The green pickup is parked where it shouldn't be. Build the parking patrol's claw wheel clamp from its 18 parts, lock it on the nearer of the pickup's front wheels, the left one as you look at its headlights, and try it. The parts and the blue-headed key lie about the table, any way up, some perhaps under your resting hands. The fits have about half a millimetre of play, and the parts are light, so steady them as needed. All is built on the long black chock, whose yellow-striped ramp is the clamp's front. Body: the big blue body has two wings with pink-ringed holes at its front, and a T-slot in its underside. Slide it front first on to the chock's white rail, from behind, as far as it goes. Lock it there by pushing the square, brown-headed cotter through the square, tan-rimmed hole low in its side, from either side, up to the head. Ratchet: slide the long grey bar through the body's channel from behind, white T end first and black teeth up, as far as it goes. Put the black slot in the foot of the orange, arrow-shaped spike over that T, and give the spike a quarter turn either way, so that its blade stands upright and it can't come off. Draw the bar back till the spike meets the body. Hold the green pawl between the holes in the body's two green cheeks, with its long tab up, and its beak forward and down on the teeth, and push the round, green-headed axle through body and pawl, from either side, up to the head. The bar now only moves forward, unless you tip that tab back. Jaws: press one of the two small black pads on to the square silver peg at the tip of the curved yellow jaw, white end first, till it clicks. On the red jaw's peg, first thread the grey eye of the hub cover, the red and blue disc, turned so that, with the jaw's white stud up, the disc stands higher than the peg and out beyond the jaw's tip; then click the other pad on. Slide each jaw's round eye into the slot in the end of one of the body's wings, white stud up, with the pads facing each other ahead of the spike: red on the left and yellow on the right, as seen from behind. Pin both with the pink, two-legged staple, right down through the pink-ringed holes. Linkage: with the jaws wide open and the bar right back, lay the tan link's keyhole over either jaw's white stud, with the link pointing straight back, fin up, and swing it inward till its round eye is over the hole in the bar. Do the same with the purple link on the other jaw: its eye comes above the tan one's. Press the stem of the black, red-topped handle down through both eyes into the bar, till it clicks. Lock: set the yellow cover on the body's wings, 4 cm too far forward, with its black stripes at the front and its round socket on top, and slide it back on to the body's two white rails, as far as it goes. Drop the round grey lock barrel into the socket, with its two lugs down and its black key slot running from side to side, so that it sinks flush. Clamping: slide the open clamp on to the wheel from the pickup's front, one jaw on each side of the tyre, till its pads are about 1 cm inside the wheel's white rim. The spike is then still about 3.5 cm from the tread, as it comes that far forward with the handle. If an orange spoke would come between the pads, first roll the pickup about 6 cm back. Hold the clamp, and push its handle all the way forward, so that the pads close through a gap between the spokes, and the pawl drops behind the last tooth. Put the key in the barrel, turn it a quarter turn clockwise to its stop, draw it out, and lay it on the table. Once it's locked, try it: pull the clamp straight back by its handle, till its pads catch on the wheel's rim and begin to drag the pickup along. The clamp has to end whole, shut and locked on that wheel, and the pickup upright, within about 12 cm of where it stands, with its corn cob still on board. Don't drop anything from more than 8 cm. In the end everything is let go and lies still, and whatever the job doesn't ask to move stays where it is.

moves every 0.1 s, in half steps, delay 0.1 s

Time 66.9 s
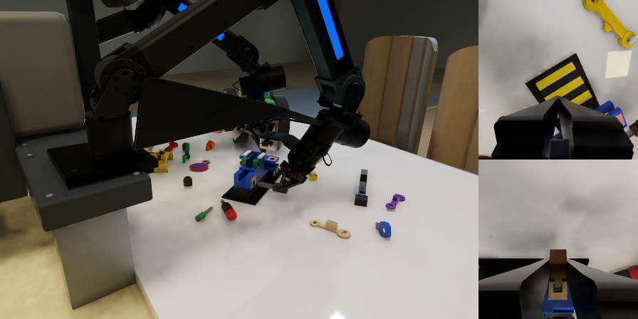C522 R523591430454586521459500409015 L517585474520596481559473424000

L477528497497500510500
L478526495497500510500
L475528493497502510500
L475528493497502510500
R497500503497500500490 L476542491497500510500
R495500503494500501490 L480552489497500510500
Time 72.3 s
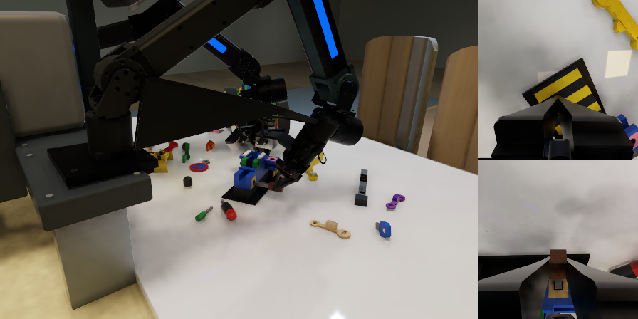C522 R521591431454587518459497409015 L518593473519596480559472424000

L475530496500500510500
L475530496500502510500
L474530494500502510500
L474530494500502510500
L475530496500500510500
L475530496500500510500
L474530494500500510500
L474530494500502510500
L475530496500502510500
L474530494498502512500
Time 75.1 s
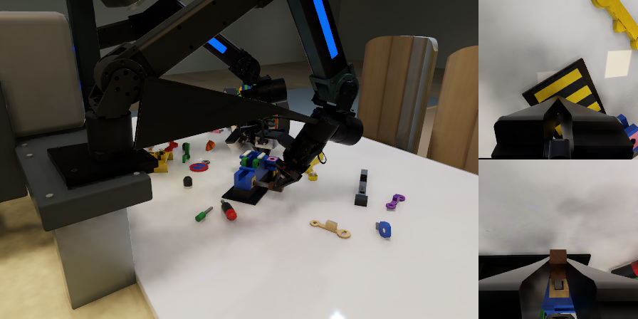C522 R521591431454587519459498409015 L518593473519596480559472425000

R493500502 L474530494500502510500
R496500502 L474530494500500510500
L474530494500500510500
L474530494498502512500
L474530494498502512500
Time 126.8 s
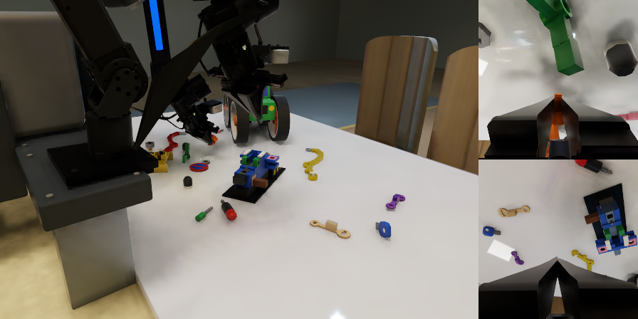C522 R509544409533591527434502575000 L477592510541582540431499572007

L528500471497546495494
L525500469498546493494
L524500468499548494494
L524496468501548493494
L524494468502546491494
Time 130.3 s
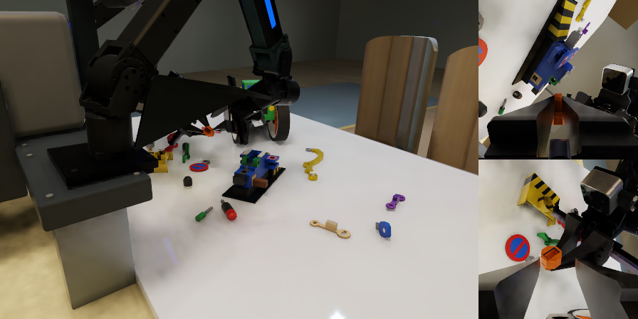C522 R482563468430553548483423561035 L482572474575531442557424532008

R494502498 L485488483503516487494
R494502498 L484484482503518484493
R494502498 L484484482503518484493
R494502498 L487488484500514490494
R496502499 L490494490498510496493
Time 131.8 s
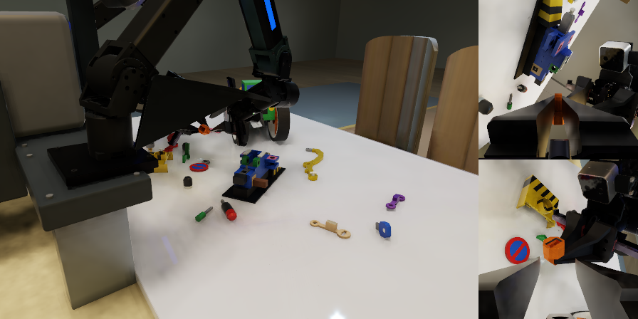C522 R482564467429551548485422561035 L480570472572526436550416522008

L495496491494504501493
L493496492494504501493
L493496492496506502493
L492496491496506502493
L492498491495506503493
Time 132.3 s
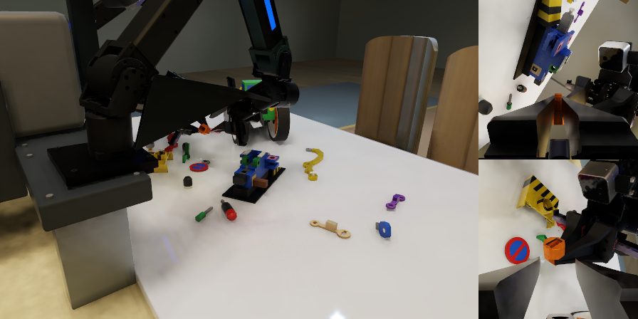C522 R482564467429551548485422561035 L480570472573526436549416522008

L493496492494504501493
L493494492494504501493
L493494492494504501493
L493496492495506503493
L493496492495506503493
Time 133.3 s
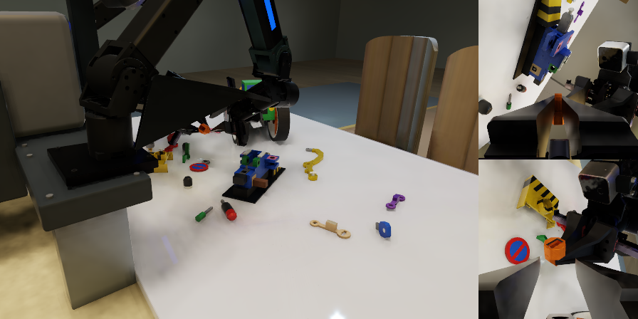C522 R482564467429551548485422561035 L480570472573526436549416522008

L492498491496506502493
L493498489495506503493
L495496491496504502493
L495496491494504501493
L495494493494504501493
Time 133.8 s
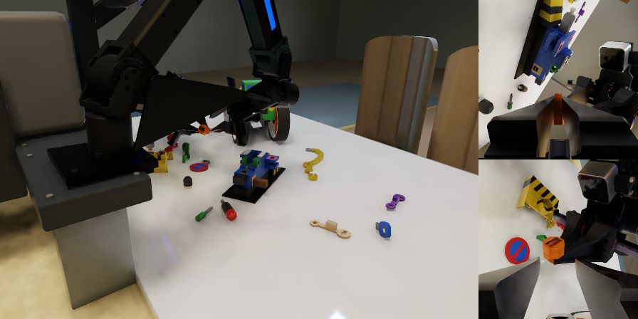C522 R482564467429551548485422561035 L480570472572526436549416522008

L495496493496504502493
L495496491495506503493
L495496491496506502493
L495496491496504502493
L492496491494504501493
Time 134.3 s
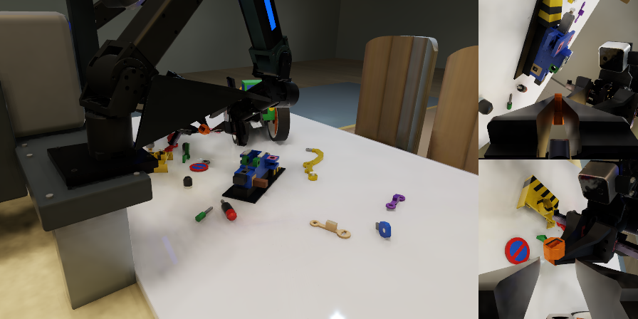C522 R482564467429551548485422561035 L480570472572526436550416522008

L493496492494504501493
L496496492496504502493
L495496491496506502493
L493498492496506502493
L493496492496504502493
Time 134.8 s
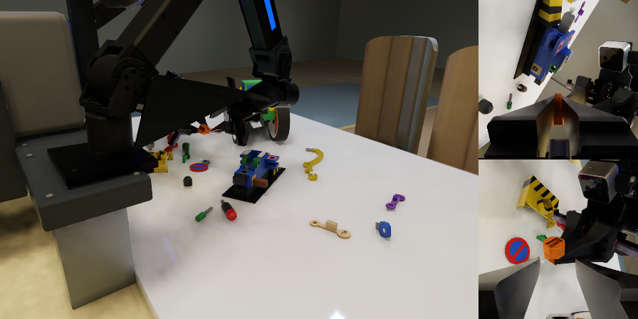C522 R482564467429551548485422561035 L480570472572526436549416522008

L495496491494504501494
L496496492494504501493
L496496492496504502493
L493496492495506503493
L493496492495504503493
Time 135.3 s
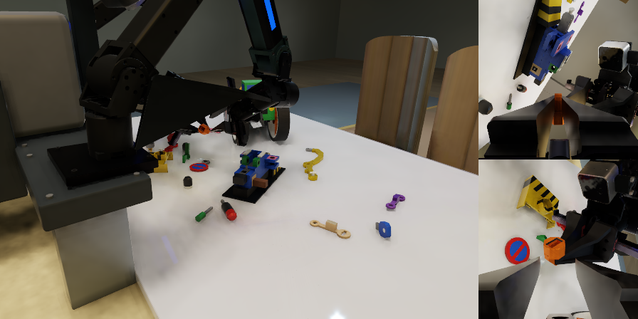C522 R482564467429551548485422561035 L480570472573526436549416522008

L495496491496506502494
L495496491494504501493
L495496491494504501493
L493496492496504502494
L493496492496506502493
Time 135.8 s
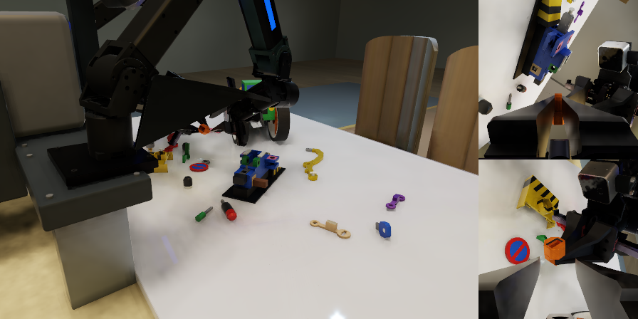C522 R482564467429551548485422561035 L480570472573526436549416522008

L493496492496506502493
L495496491496504502493
L495496491494504501493
L496496492494504501493
L495496493496504502493
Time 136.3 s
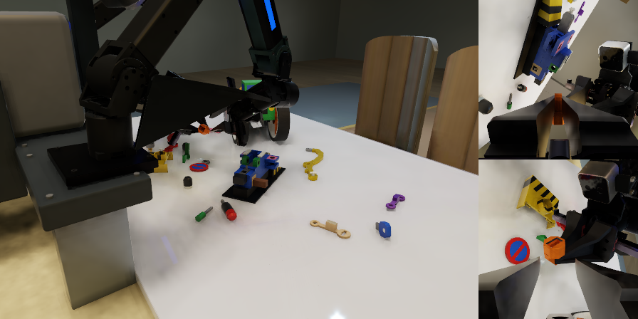C522 R482564467429551548485422561035 L480570472573526436549416522008

L493496492495504503493
L493498492495506503493
L495496491496506502494
R492506504 L495496491496506502493
R485512506501502498500 L495496491494504501493
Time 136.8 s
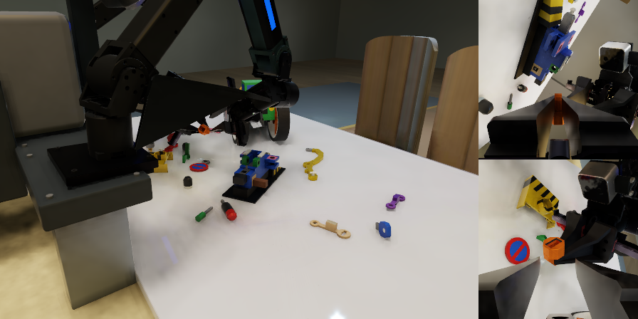C522 R481564467429551548485422561035 L480570472572526436550416522008

R481514508 L493496492494504501494
R488510508503504497500 L493496492494504501494
R493504512 L492496491496506502494
R494502513 L492496491495506503494
R494504513 L493496489495504503494
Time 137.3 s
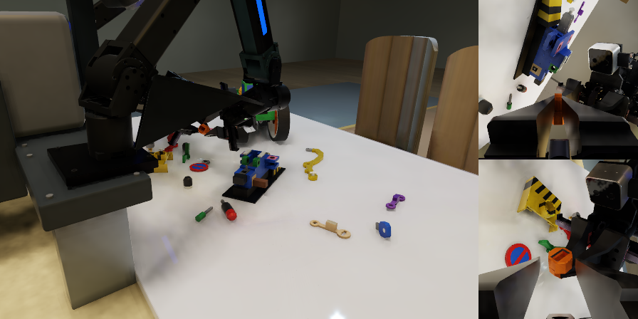C522 R477567468430552548485422561035 L480570472573526436549416522008

R493504512 L495496491494504501493
R497502507 L495496493494504501494
R499502504 L495496493496504502493
L495496491496506502493
R503500503502502501477 L493498492496506502493
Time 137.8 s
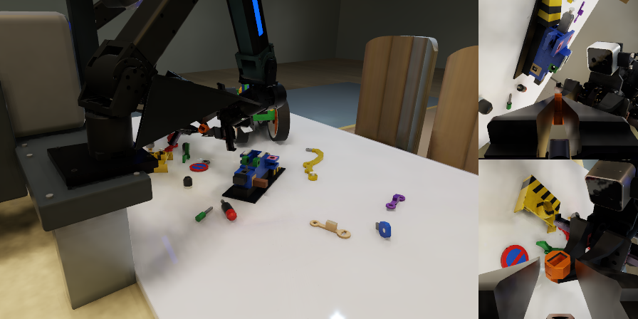C522 R476568470430552549485422561035 L480570472573526436549416522008

R503500503502502501477 L493496492496504502493
R502500501502502501487 L495496491496504502494
R502498504503502500489 L495496491494504501494
R503498503501502498489 L496496492494504501493
R503496505501500498489 L496494492494504501493
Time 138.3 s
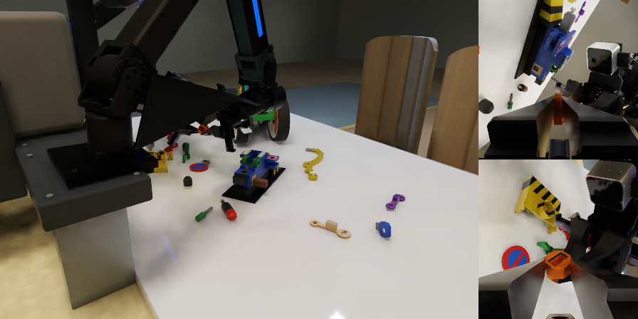C522 R476568469430552549485422561024 L480570472572526436550416522008

R503496505 L496494492496504502494
R505496504 L496494492496504502494
R503498505 L495494493496504502494
R503498505 L495496493494504501494
R503498505 L495496493494504501494
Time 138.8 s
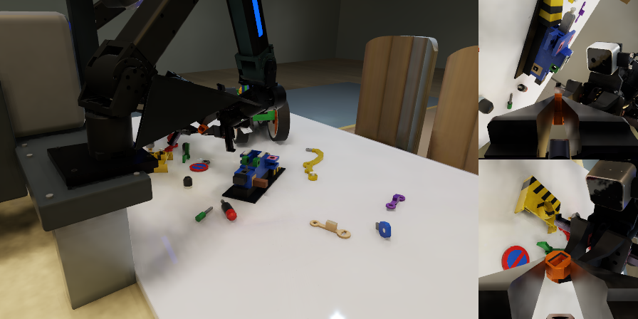C522 R476568469430552549485422561024 L480570472572526436550416522008

R505498504 L496494492494506501494
R505496504 L496494492496506502494
R503498505 L495494491496506502494
R503498505 L493496492496504502494
R502498504 L493496492494504501494
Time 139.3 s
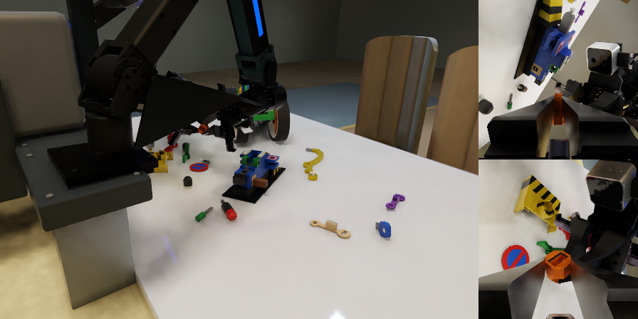C522 R476568469430552549485422561024 L480570472572526436550416522008

R502498504 L495496491494504501494
R503498505 L495496491494506501494
R503498505 L495494491496506502494
R503498505 L495494491496506502494
R502498504 L495496491496504502514
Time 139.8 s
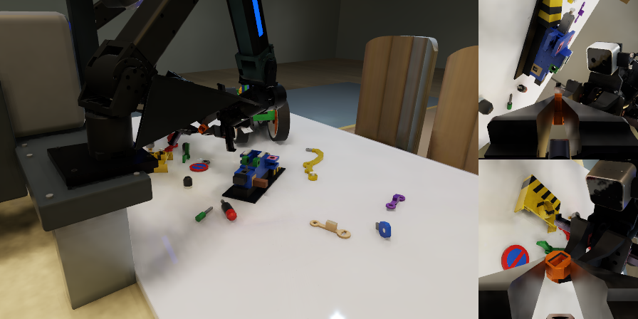C522 R476568469430552549485422561024 L480570473572526436549416522008

L493496492494504501511
R503498503 L493496492494504501507
R503498503 L495498491495504503500
R503498503 L493498489495506503500
R503498503 L493498492495504503500
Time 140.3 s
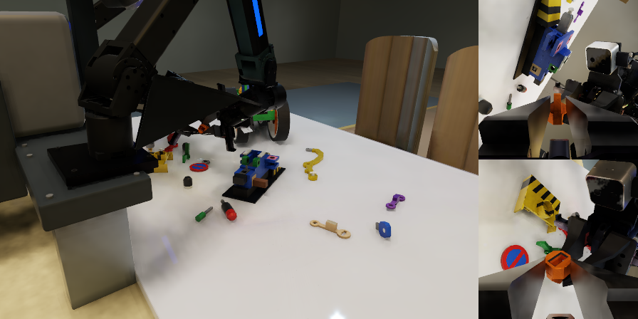C522 R476568470430552549485422561024 L480570472573526436549416522018

R503498503 L493496492496504502500
R503498503 L495496491494506501500
L496496492494506501500
L495496491496504502500
L492498491495504503500
L493498492496504502500
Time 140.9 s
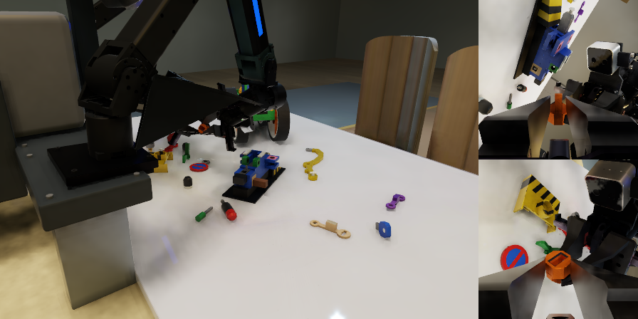C522 R476568470430552549485422561024 L480570472572526436549416522018

L496496492496504502500
L495496491496504502500
L495496493496504502500
L495496493496504502500
L495496493496504502500
L495498491496504502500
L495498491496504502500
L495498493496504502500
L495496493496504502500
L486494504
L478492511497502500500
L476494514
L484494507
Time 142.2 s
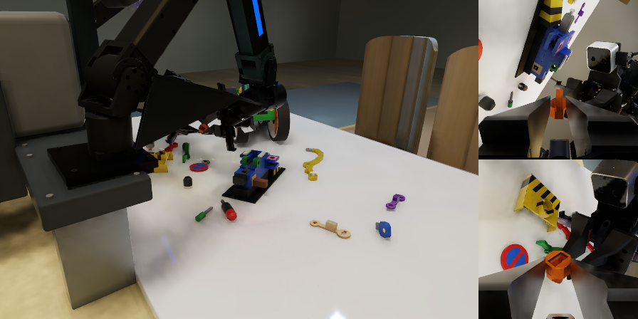C522 R476568470430552549485422561024 L478569474573526436550416522018

L486494504
L485494503498504499500
L483494505
L485494506499502502500
L485494506
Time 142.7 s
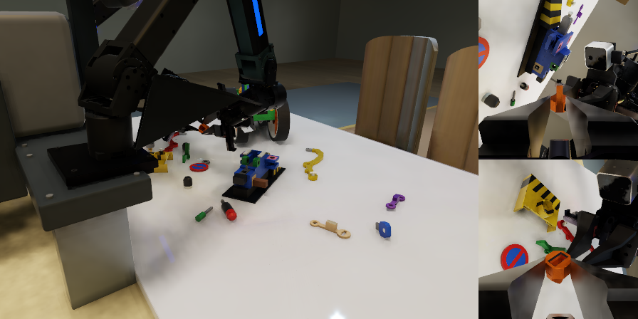C522 R476568470430552549485422561024 L475568477573526437549415521018

L489496501
L493496497
L495496493
L495496493
L495496493
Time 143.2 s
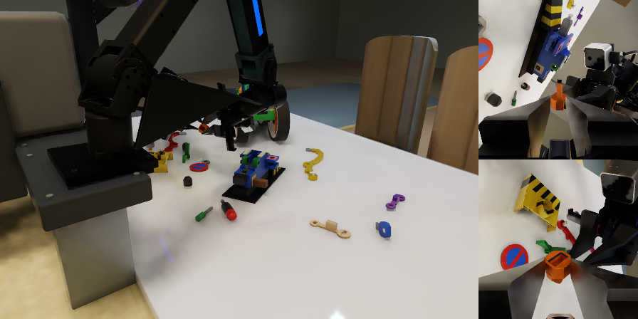C522 R476568470430552549485422561024 L474568479573527438549416521018

L495496493
L495496493
L495496493
L495498496
hold
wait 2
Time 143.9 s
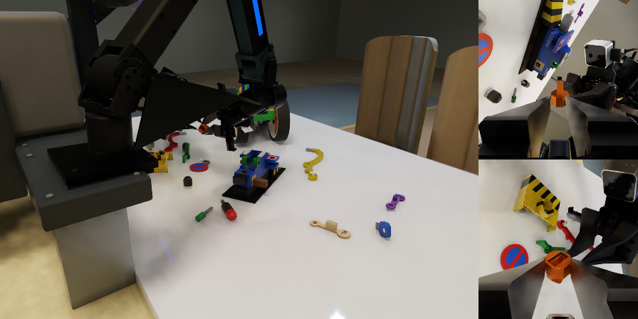C522 R476568470430552549485422561024 L474568478572526436550416522018

hold
R509476505503500497490 L508492522499488507500
R519452508505498494490 L514482543499476517500
R543454514509494486490 L514482555500470523500
R560472515511492480490 L508488553498470524500
R554490510509492479490 L504496542498476522500
R556502507509490479490 L500494541498476522500
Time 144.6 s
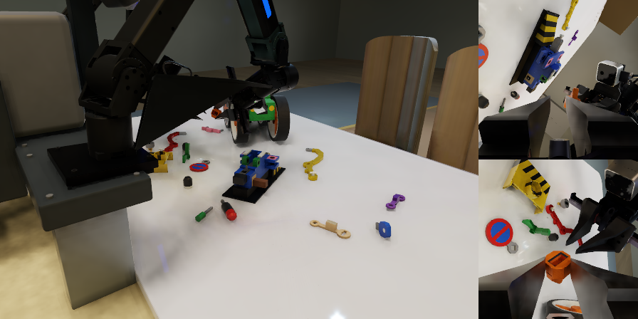C522 R486559474434555552476419554024 L476563487578535449555422531018

R562508509509488476490 L498490544500472523500
R553510507509488479490 L496490540499474520500
R557510502508488478490 L491492539499474520500
R561510501509486476490 L486490543498472522500
R554508500508488481490 L487490538498476519500
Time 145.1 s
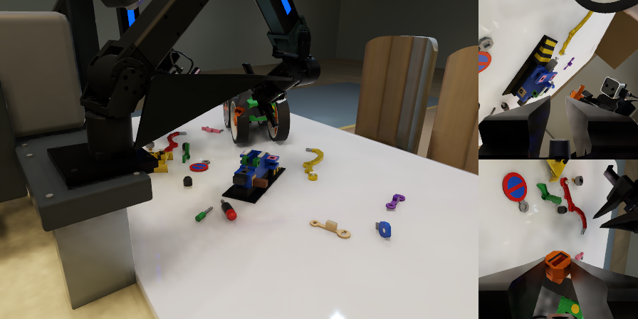C522 R501558477441561553457421544024 L475560496581547464559431542018

R556514494506488479490 L483492537498476519500
R563520492508486478490 L477490538498474522500
R555520493506486479490 L480490535501476518500
R540542491504490485490 L476492530501476518500
R531562494503490487490 L472492531499474520500
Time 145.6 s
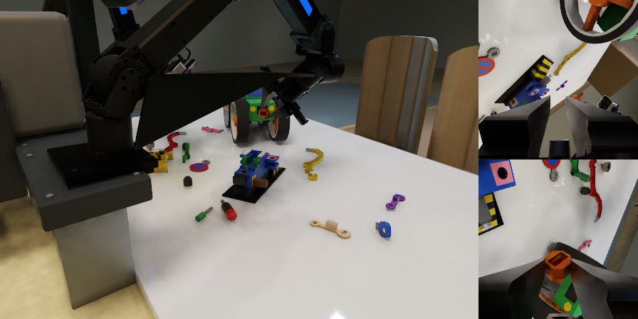C522 R516560478447566553441427534024 L470556504579558478559440553018

R527572496502492488490 L471490533499474517500
R517574495502494491490 L466492532499474517500
R507578498 L463490529499474520500
R500578497 L465488528501476518500
R498570496 L452488528501472521500
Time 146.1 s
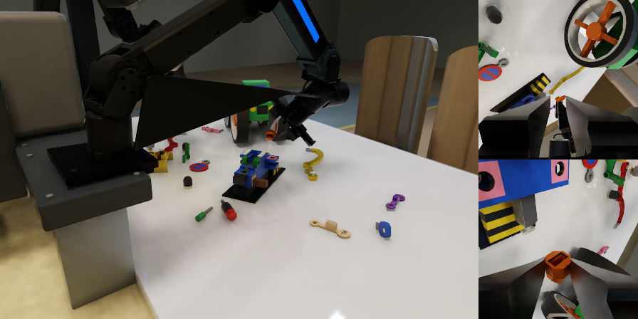C522 R519576476449569552436429530024 L463553510573568492556448565018

R499560494 L439484531501466524500
R500538497 L431484529500464526500
R500520497 L426484525500464526500
R498508499 L449492515501476518500
R498508499 L449492513502476517500
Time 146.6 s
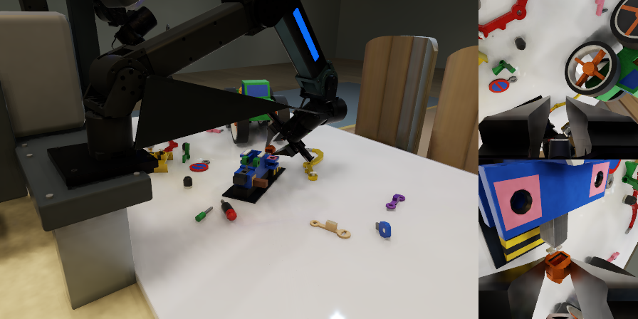C522 R519585476449569552435430530024 L448549516559580509547457577018

R497508497 L437488511502472520500
R497508497 L449488513503476515500
R497508497 L452492508501480514500
R497508497 L454490506503480513500
R497508497 L454488506504480514500
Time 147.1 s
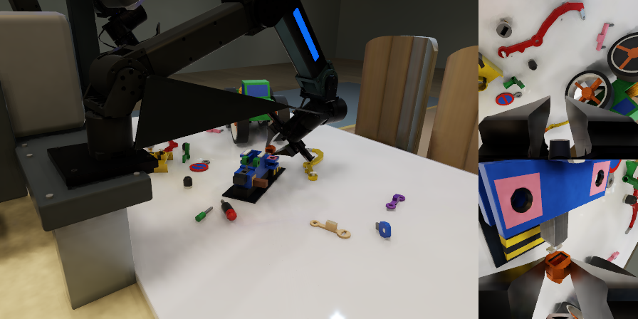C522 R520585476449569552435430530024 L436547517547586518538462584018

R497508497 L461490507503484513500
R497508497 L475494505502490507500
R497508497 L481494505503492505500
R497508497 L483492505503492505500
R497508497 L483492505503492505500
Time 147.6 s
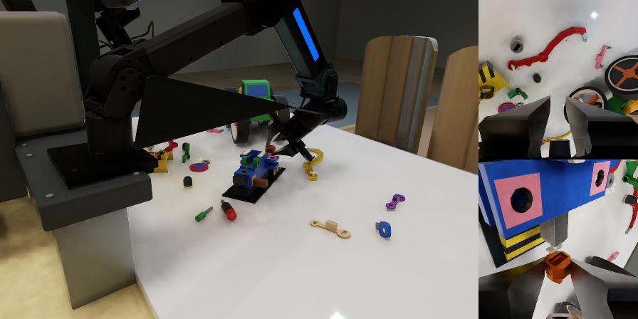C522 R520585476449569552435430530024 L429545517539589523532463587018

R497508497 L485492506502492504500
R497508497 L487492507503492503500
R497506497 L485492506505492504500
R497506497 L488492506505494504500
R497506497 L492494507
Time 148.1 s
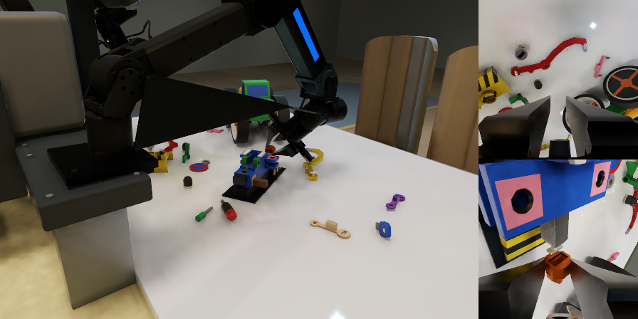C522 R519585476449569552435430530024 L425545517534590526529464589018

R497506497 L498496506
R497506497 L502494507
R497506497 L502494507
R498504499 L502494507
L502494507
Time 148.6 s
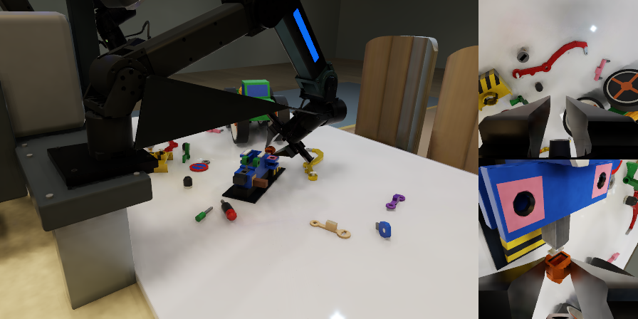C522 R519585476449569552435430530024 L424545517533591526529464589018

L502494507
L502494507
L502494507
L502494507
L503496505
L503496503
L503496503
L503496503
L503498503
L503498503
L503498503
L503498503
L503498503
L502498504
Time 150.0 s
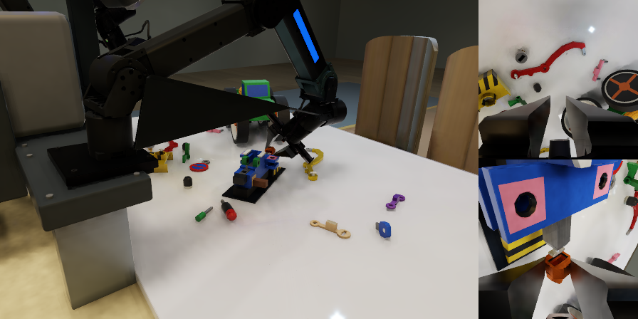C522 R519586476449569552435430530024 L424544517533591527528463589018

hold
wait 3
R497500497502502501490
R497502495
R498498496
R503492503
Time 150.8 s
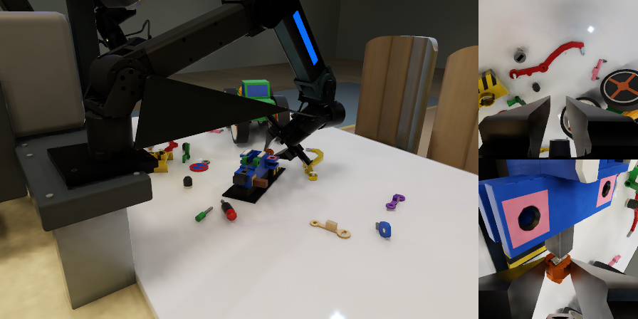C522 R518587475449569551436430530024 L424544518533590527528463589018

R503490503
R503490503
R503490503
R503490503
R503490503
R503490503
R502492501
R500496500
hold
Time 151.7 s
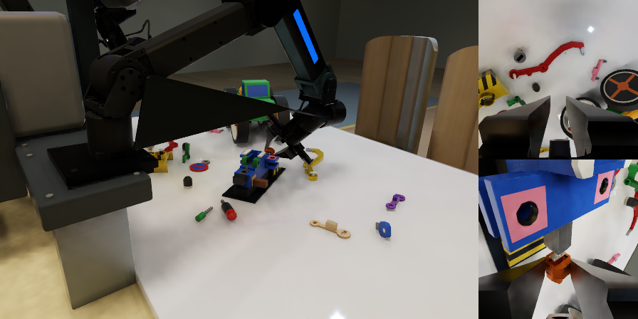C522 R519586475449569552436430530024 L424544518533590527528463589018

hold
R497500497
R497500495
R498498496
hold
hold
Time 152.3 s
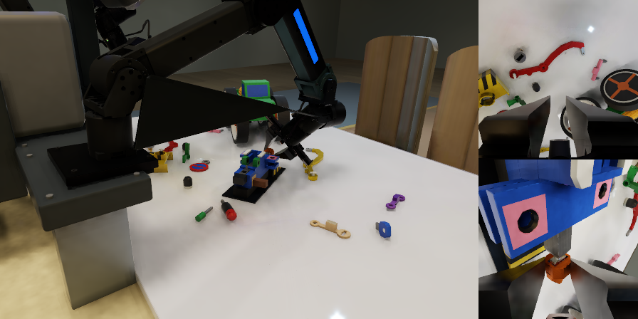C522 R518586474449568552436429530024 L424544518533590527528463589018

hold
hold
R498500499
R498500496
R498500496
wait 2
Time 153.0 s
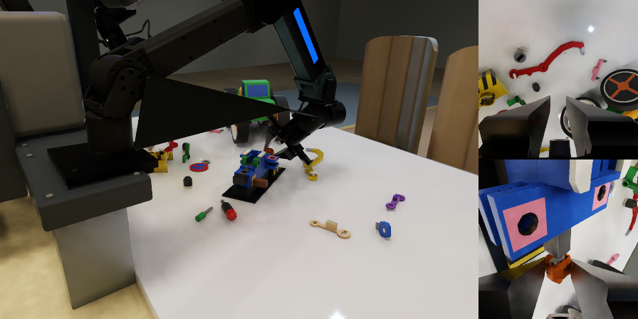C522 R518586474449568552436429530024 L424544518533590527528463589018

hold
R498500496
R495500491
R496500492
hold
hold
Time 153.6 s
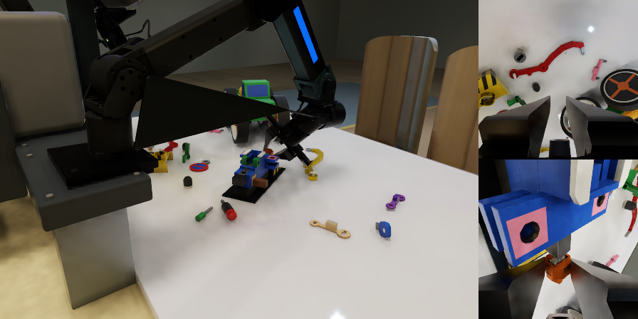C522 R518586473449568553436429530024 L424544518533590527528463589018

hold
R501500506502500501490
R504498511
R504498508
R496504502
R494508498
R494508498
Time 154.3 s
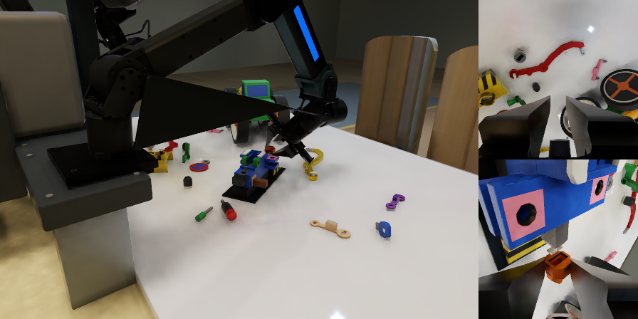C522 R519585474450568554435429529024 L424544518533590527528463589018

R494508498
R496508499
R496508499
R494508498
R496508499
R496508499
R496508499
R496508499
R496506499
R496504499
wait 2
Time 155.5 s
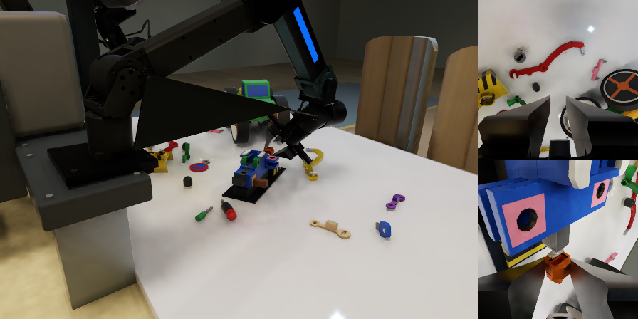C522 R518586474449568553436429529024 L424544518533590527528463589018

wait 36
R500502497
R497502495
hold
R504498501
R504494501
R504494501
R504494501
R504494501
R503496503
R503496503
R503496503
R503496503
R503496503
R503496503
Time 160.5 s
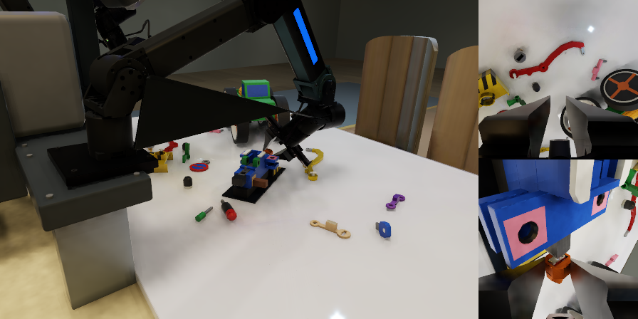C522 R517586473449568553437429530024 L424544518533590527528463589018

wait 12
R500502497
R497502495
R497500495
R498502496
hold
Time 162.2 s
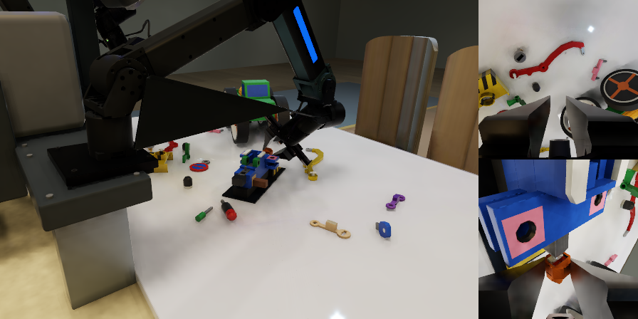C522 R517586473449568553436429529024 L424544518533590527528463589018

hold
hold
R500502497
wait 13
R497502495
R495502491
R498498493
R498496496
R498498499
